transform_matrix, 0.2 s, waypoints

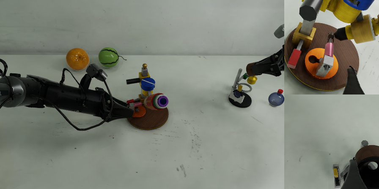R 554 -309 146, 53 53 -66, 65 -76 -9, 38. L 453 61 79, 19 -87 -46, -86 -37 35, 42. Camera 18 28 527, 74 -2 -67, -1 -100 1
right matrix: 0.551 0.647 0.527 0.554 0.381 -0.757 0.531 -0.309 0.742 -0.092 -0.664 0.146; gripper: 0.038
left matrix: 0.477 -0.858 0.190 0.453 -0.327 -0.373 -0.868 0.061 0.816 0.352 -0.459 0.079; gripper: 0.042

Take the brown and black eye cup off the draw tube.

right matrix: 0.782 0.412 0.467 0.533 0.180 -0.867 0.465 -0.285 0.597 -0.279 -0.752 0.172; gripper: 0.027
left matrix: 0.477 -0.858 0.193 0.453 -0.330 -0.378 -0.865 0.062 0.815 0.349 -0.463 0.079
